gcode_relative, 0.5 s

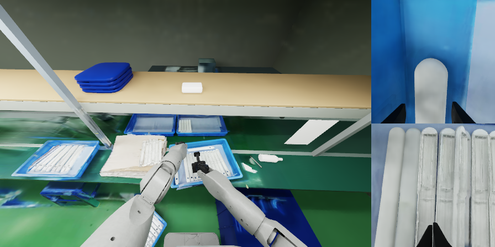R 556 -30 133, 57 12 -81, 20 -98 0, 1. L 668 144 46, 11 27 -96, 13 -96 -25, 39. Base. Camera 156 61 981, 71 -1 -70, 0 -100 0

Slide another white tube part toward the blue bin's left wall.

T1 G91 G1 X-2.6 Y4.2 Z-1.0 A0.2 B0.2 C0.1 S1.6
T2 G91 G1 X-3.2 Y-12.0 Z58.5 A-4.8 B-5.5 C1.0 S40.1
